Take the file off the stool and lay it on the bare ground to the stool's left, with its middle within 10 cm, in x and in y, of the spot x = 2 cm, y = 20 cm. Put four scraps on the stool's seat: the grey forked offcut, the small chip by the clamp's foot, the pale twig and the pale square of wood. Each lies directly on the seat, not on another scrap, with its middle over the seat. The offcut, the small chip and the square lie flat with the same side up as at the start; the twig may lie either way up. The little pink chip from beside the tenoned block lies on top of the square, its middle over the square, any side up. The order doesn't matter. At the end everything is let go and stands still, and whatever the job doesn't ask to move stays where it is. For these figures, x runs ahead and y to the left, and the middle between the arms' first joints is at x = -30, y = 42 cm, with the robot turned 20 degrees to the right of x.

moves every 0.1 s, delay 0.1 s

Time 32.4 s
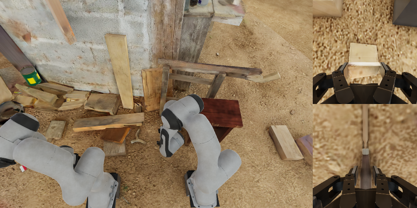C557 R520840366500600498599500513038e532675352 L367827323534594505515500401059e360660312

R502504506501498500511
R502504506
R502504505
R501504503
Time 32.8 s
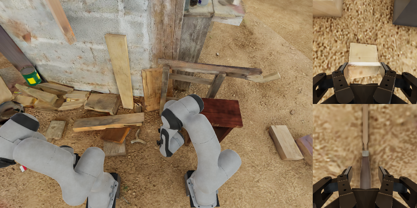C557 R520840367500600499599500514050e532675352 L367827323534594505515500401059e360660312

R500503502
hold
hold
hold
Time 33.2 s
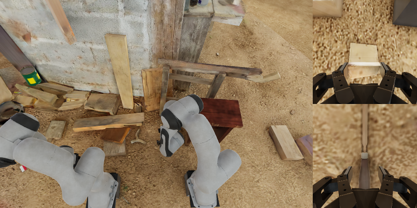C557 R520841368500600499599500515050e532676353 L368827323534594505514500401059e360660312

hold
hold
hold
hold
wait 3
